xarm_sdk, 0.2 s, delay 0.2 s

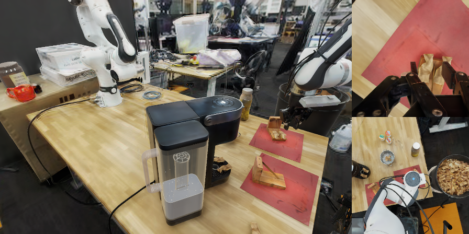R 475 -224 91, -3 1 -100, 54 84 -1, 41. Camera 264 598 542, 69 -52 -50, -61 -79 -2
arm.set_servo_cartesian([474.9, -223.7, 91.0, -179.2, -1.8, 147.1])
arm.set_gripper_position(390)

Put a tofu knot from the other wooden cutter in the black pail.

arm.set_servo_cartesian([478.0, -220.7, 86.7, -179.8, -0.3, 148.6])
